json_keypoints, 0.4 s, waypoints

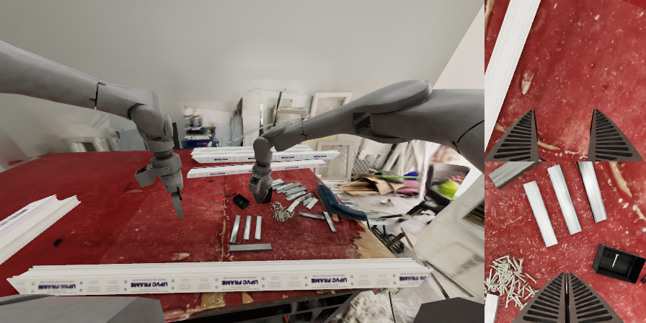R 413 -56 65, 8 0 -100, 48 88 4, 2. L 295 290 153, 0 0 -100, 91 41 0, 91. Base. Camera -106 26 595, 87 1 -49, 1 -100 0
{"right": {"points": [403.2, -56.3, 184.3, 407.5, -66.3, 64.2, 418.2, -46.6, 65.1]}, "left": {"points": [295.2, 290.0, 272.9, 346.1, 313.5, 153.1, 244.6, 267.3, 152.8]}, "base": [0.0, 0.0, 0.000]}

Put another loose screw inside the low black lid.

{"right": {"points": [420.8, 8.7, 185.8, 428.4, 0.6, 65.9, 440.1, 16.8, 67.2]}, "left": {"points": [295.2, 290.0, 273.0, 346.5, 313.7, 153.1, 244.1, 267.1, 152.9]}}
